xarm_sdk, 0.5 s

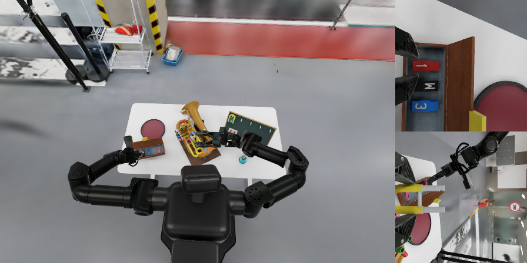R 400 39 286, 14 96 -25, 99 -14 0, 45. L 365 452 45, 36 11 -93, 28 -96 0, 26. Camera -147 -10 1415, 47 3 -88, 5 -100 -1
right.set_servo_cartesian([400.3, 39.1, 285.7, -179.9, -75.6, 81.7])
right.set_gripper_position(401)
left.set_servo_cartesian([364.8, 451.7, 44.8, -179.9, -22.0, 16.2])
left.set_gripper_position(227)

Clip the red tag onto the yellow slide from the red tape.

right.set_servo_cartesian([400.5, 39.1, 285.8, -180.0, -75.7, 81.7])
right.set_gripper_position(286)
left.set_servo_cartesian([370.8, 453.4, 30.2, -179.9, -21.9, 16.2])
left.set_gripper_position(235)
